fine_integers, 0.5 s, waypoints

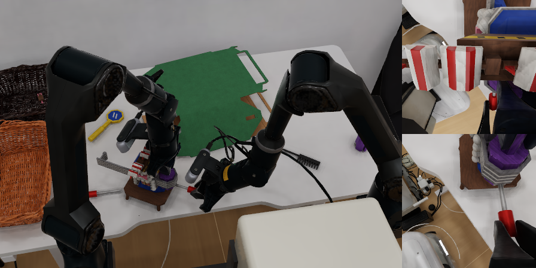R 174 53 68, 34 52 -78, 85 -53 1, 16. L 219 123 119, -2 0 -100, 85 -53 -2, 17. Camera -399 157 989, 63 -12 -77, -19 -98 0
17379,5301,6842,-23648,-13087,-8382,1596,21927,12321,11882,-27377,-15142,252,1674

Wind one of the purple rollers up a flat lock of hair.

18264,6696,7217,-23629,-13098,-8420,0,22007,12295,11975,-27365,-15090,197,0
